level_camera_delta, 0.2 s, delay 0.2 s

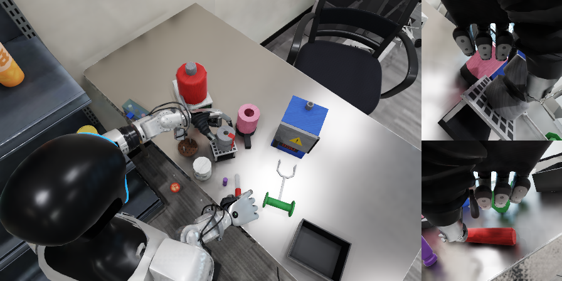R 79 753 204, -7 71 70, -98 8 -18, 29, tips 11 -82 137, 12 -126 136, 15 -88 86, 26 -92 78, 38 -100 70. L 31 685 366, 61 46 -64, 72 1 69, 47, tips 1 74 132, 2 140 132, 11 95 81, 26 99 78, 41 102 69. Camera 781, 0 89 45, 100 0 0

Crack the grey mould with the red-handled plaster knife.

R501514499499499500504t500499500i500500500l500500500 L500500500500500500488t500500500
